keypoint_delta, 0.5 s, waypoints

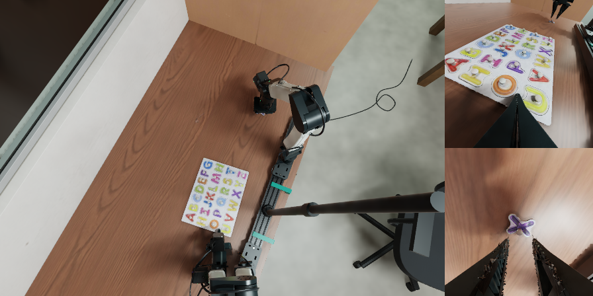R 198 1080 513, 0 100 7, 100 0 -5, 37. L -8 1097 -47, 0 47 88, 99 -13 7, 0. Camera 1115, 0 96 29, 100 0 0

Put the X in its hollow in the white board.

R502508519503499500492501486 L501504497502527484502527483
